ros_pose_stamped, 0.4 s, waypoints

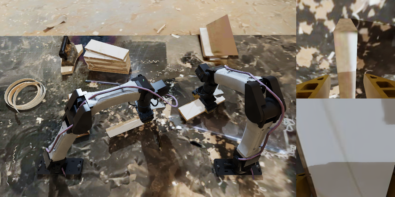R 314 -285 34, -4 -1 -100, -88 -47 4, 79. L 223 20 76, -1 2 -100, -92 -40 0, 39. Camera -155 -11 859, 52 1 -85, 1 -100 -1
right_pose: {position: {x: 0.3141, y: -0.2848, z: 0.0344}, orientation: {x: 0.858, y: -0.513, z: -0.015, w: 0.013}}
right_gripper: {position: 0.0792}
left_pose: {position: {x: 0.2230, y: 0.0198, z: 0.0762}, orientation: {x: -0.837, y: 0.547, z: 0.009, w: 0.006}}
left_gripper: {position: 0.0388}

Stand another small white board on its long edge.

right_pose: {position: {x: 0.2780, y: -0.2415, z: 0.0915}, orientation: {x: 0.885, y: -0.460, z: 0.007, w: -0.076}}
right_gripper: {position: 0.0659}
left_pose: {position: {x: 0.2197, y: 0.0169, z: 0.1132}, orientation: {x: -0.866, y: 0.497, z: 0.015, w: -0.051}}
left_gripper: {position: 0.0401}
